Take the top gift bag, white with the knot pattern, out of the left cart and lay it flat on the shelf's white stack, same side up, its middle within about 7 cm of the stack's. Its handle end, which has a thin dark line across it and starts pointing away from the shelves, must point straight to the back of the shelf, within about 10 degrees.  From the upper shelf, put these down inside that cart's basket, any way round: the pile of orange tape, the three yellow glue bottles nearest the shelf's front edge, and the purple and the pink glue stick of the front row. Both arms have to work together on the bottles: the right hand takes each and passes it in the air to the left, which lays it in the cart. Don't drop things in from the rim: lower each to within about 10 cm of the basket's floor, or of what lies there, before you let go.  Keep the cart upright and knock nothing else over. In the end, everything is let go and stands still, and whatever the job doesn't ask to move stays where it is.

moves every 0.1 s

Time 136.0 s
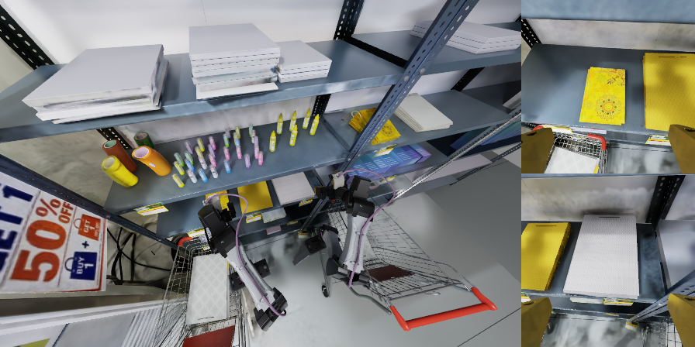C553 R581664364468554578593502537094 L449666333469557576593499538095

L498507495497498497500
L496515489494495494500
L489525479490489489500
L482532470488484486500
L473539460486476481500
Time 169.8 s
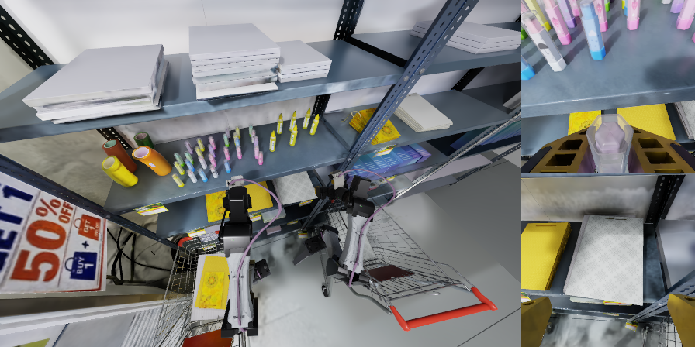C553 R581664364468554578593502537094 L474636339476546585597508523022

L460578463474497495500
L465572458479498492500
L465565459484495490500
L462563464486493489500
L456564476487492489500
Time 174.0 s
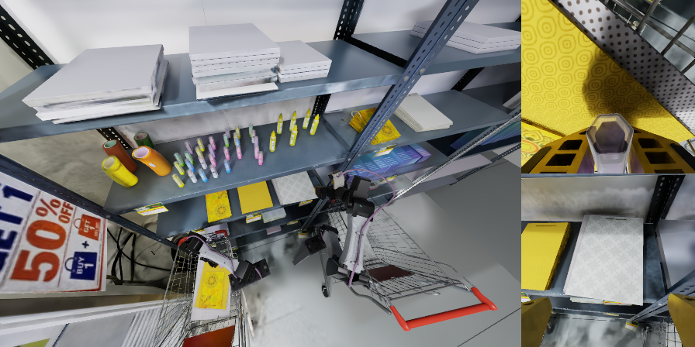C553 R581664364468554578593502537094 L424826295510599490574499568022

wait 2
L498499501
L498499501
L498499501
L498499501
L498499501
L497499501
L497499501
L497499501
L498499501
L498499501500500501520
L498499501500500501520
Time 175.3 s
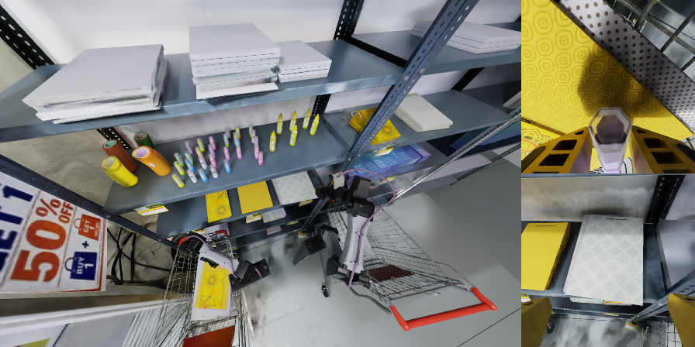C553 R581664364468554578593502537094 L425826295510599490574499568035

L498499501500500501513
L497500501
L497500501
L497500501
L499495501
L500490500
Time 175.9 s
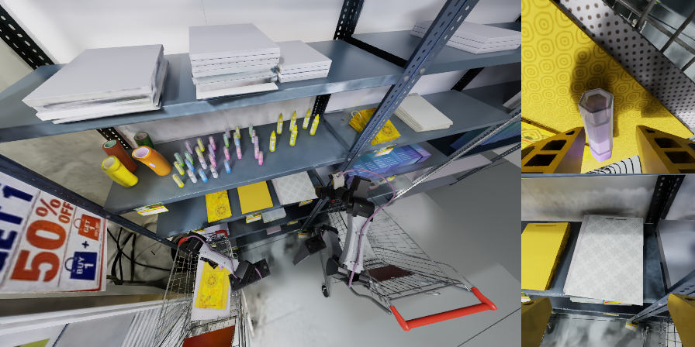C553 R581664364468554578593502537094 L425826295510599490574499568041

L500476500501500500500
L497463500
L494445499502499501500
L493433496503499501500
L496422492504498500500
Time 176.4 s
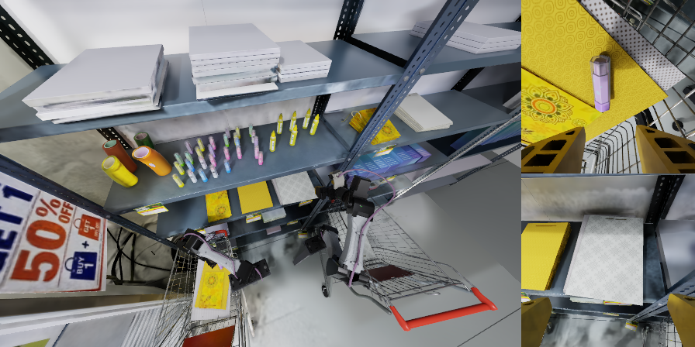C553 R581664364468554578593502537094 L425807295509599491573500568041

L498417488505497500500
L502415485505497498500
L503415486506497498500
L501416490507497499500
L502417492508497500500
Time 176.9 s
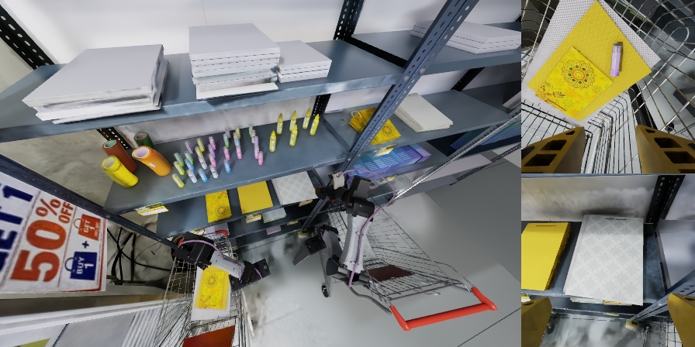C553 R581664364468554578593502537094 L420771290501600498569500572041

L502419501509499501507
L502421509510501502507
L505423521511504504500
L503423531512506506500
L507422537514508507500
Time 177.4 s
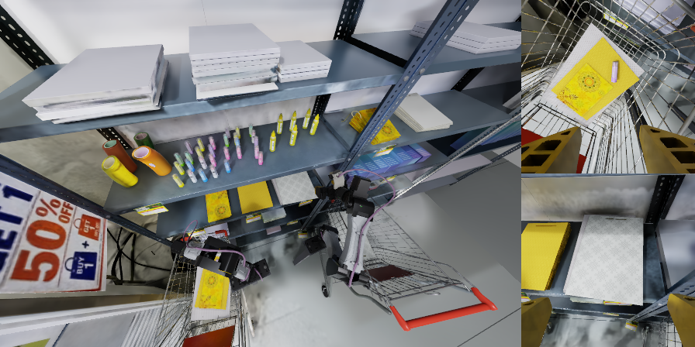C553 R581664364468554578593502537094 L418739295489599510571501571048

L512422542515509507500
L522423539516509507500
L528422537516509507500
L538423532516510506500
L542423528517510506500
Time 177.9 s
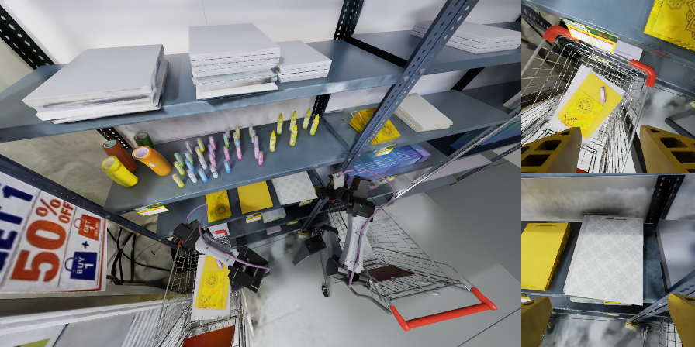C553 R581664364468554578593502537094 L426709310477593530580500560048

L547425520517509507500
L549427514517508507500
L546429513516507510500
L543431514515506513500
L541434524515507515500
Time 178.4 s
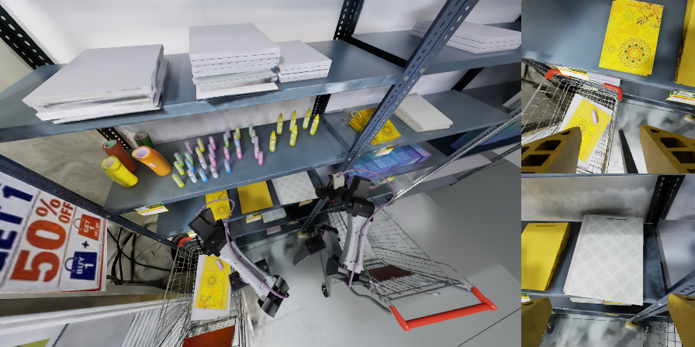C553 R581664364468554578593502537094 L445681316468580551587503549048

L538436531514508517500
L539437541516508516500
L539436546518508515500
L541436546522506511500
L542432544526503508500
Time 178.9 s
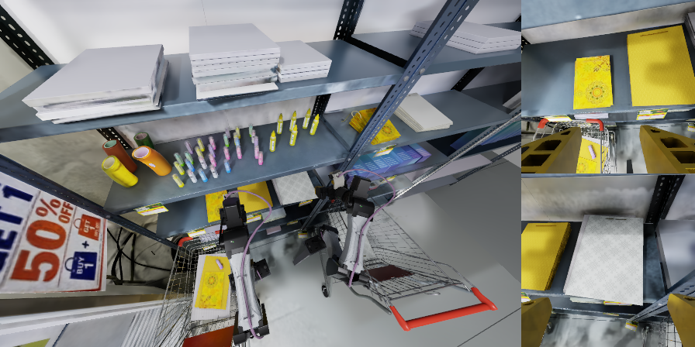C553 R581664364468554578593502537094 L469660332473564572596513525048

L550428537530504503500
L557424532533506498500
L556425529533507494500
L554427529531508491500
L540437537527504492500
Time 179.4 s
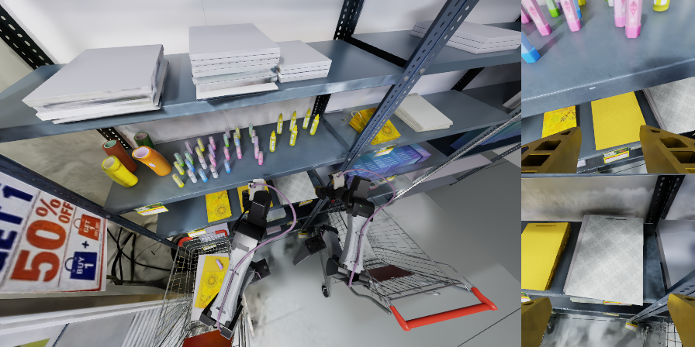C553 R581664364468554578593502537094 L496640343491540591600507506048

L531444544523502492500
L515455548519499494500
L507461547516497496500
L501468537513497497500
L498468526512498498500
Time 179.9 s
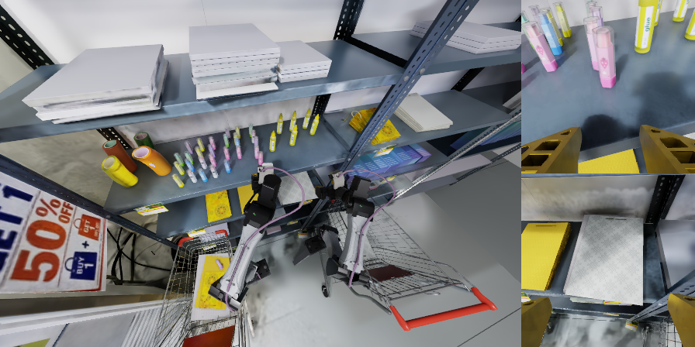C553 R581664364468554578593502537094 L503635360491532594600504508048

L498469515512500497500
L499472509510500498500
L499476506509501498500
L500478506508501499500
L500479505508501499500
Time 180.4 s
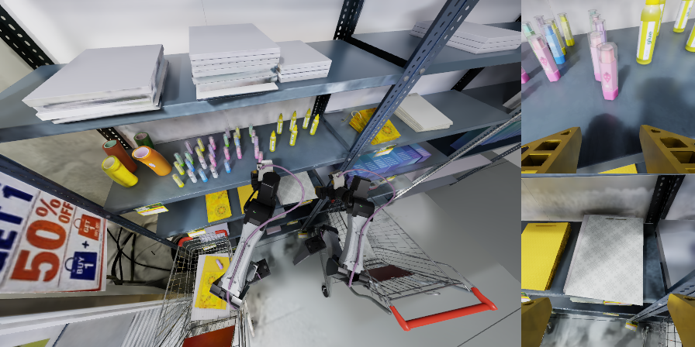C553 R581664364468554578593502537094 L502632362491528595600503509048

L500480505507500499500
L499482504507500498500
L499487503505500499500
L500494502
hold
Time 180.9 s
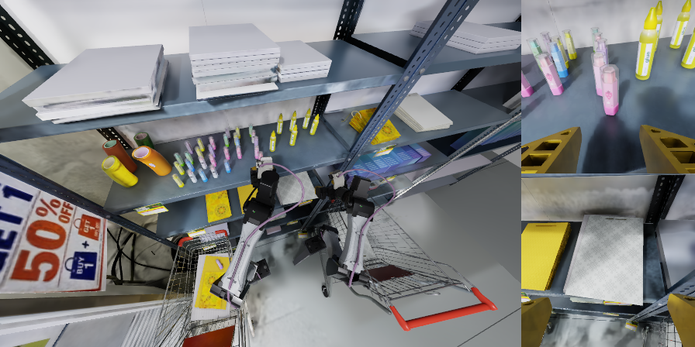C553 R581664364468554578593502537094 L502627363491522597600501509048

hold
hold
hold
L502500506500502499500
L504498513501503499500
L502500525
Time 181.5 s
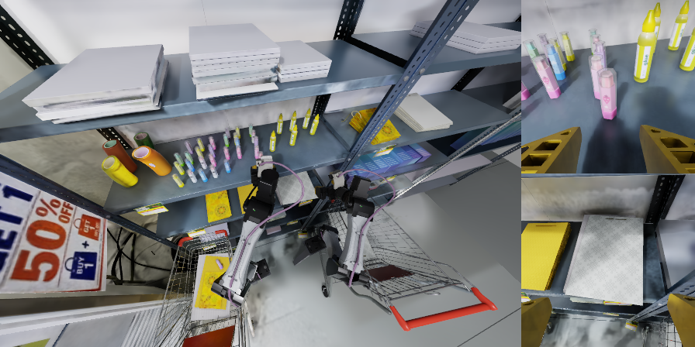C553 R581664364468554578593502537094 L502627366493522597600501507048

L500503534
L498507540501500500500
L497508542
L497506537501500500500
L496504532
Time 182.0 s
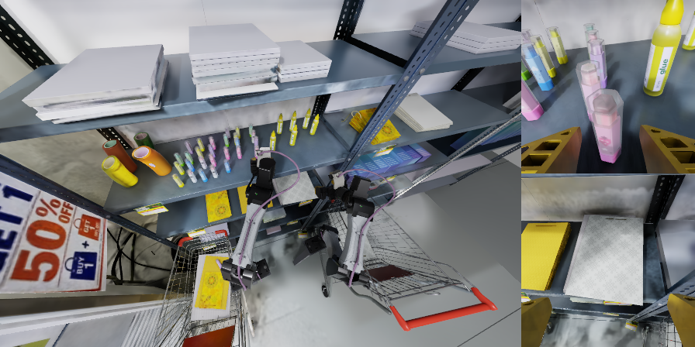C553 R581664364468554578593502537094 L501632382491524597600501509048

L498500522501500499500
L498498514
L499497507501500500495
L499498503501500500495
L499499501501500500490
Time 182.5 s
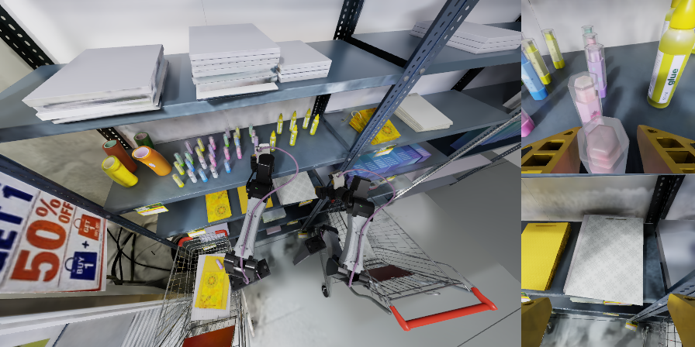C553 R581664364468554578593502537094 L500632386491523597600501509042

L499499501500500500490
L499500501500500500490
L499500501500500500490
L499502501500500500490
L499502501500500500490
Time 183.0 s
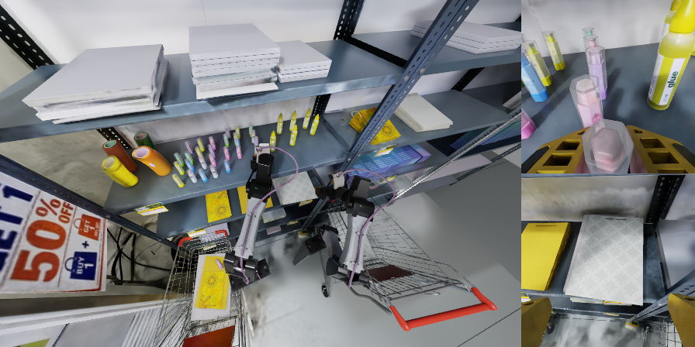C553 R581664364468554578593502537094 L500632386492523597600501508024

L500502501500500500490
L500502501499500500490
L500502501499500500495
L500502500499500500495
L500502500499500500495
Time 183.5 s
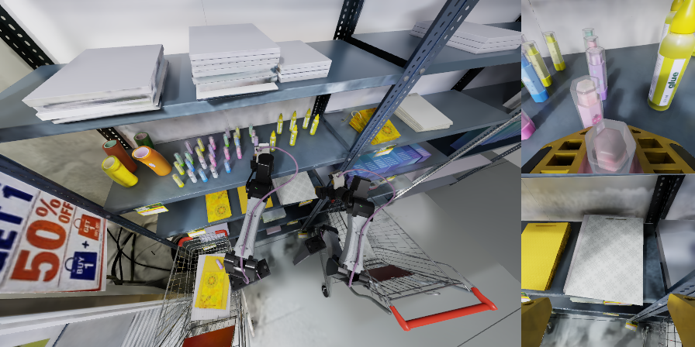C553 R581664364468554578593502537094 L500632386492523597600501508022

L500502500499500500505
L499503498497499500500
L497504496495498501500
L495501485494496501500
L493497474493493501500
L492495452492490500500
L491492431491488500500
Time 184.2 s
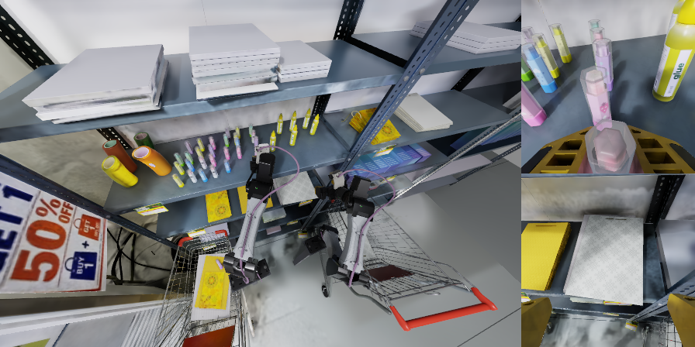C553 R581664364468554578593502537094 L499632381487529595599503513022

L496491412492491500500
L497489404493493500500
L490498417491496502500
L483510434488498504500
L463531456483497507500
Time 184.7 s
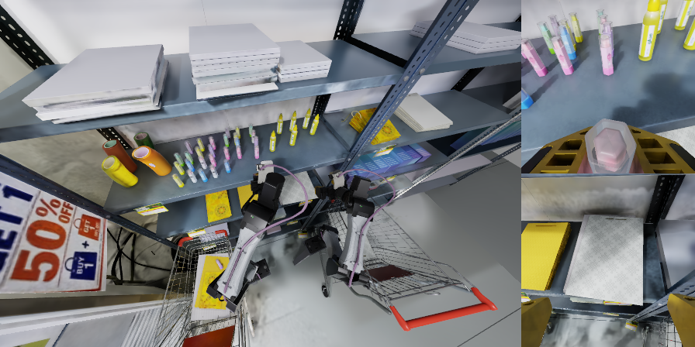C553 R581664364468554578593502537094 L501626353488534593599504512022

L450546470479495508500
L438557474476494506500
L440562472475497504500
R498495500500501501495 L448563466476500499500
R496490499500502503495 L456562460478503495500
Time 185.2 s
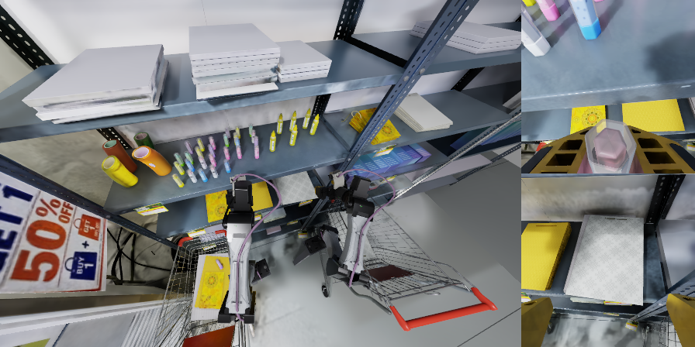C553 R581664364468554578593502537091 L471647341471559575596513527022

R490475499503502503490 L462558454483502491500
R485462499506501503490 L466556451487500489500
R475445498511497504490 L463554454490496489500
R470436499513495504490 L459552461492492490500
R461433502514492506490 L453553475491491491500
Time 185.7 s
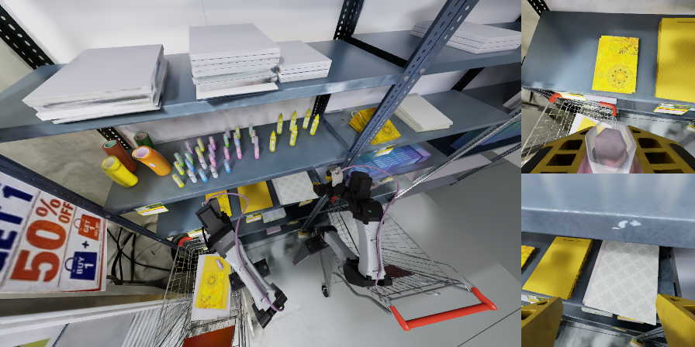C553 R568647360455544577586500550073 L447668320466574558589506544022

R456433506514490508490 L449554486490492492500
R456442518512494509490 L444558496489494493500
R458448528511498509493 L441561498488493494500
R459457541509502508500 L444563493488493495500
R460462547509503508500 L446562487488492496500
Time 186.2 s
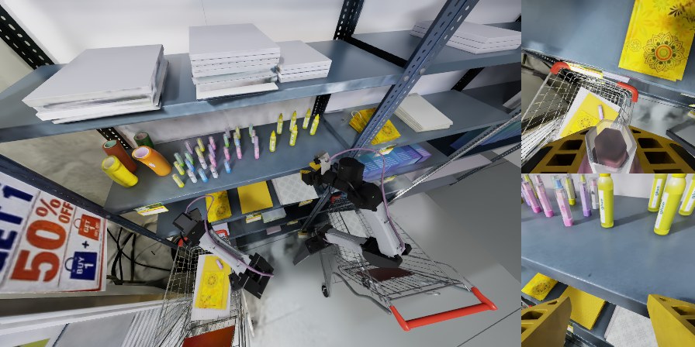C553 R549630364438533572576500565061 L427693317473587540584501555022

R461465550508504507500 L450565477488491496500
R460465548508503507500 L454570471487491495500
R464464541508502508500 L463574464486491494500
R468468536508501507500 L469575461486492493500
R479471524507501507500 L478575457487492493500
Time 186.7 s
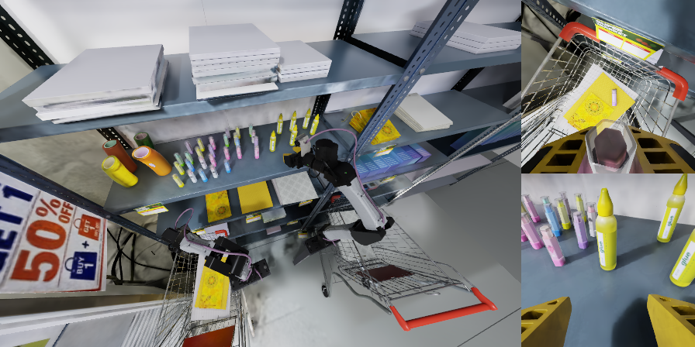C553 R532625383438530573576500565061 L409722306479595522576501565022

R485474516507501506500 L484575455487492492500
R492480509505501505500 L491576457488492493500
R496485504504502504500 L494578461488493493500
R498487502503502503500 L500581472489496494500
R499488502503502503500 L502583481490498494500
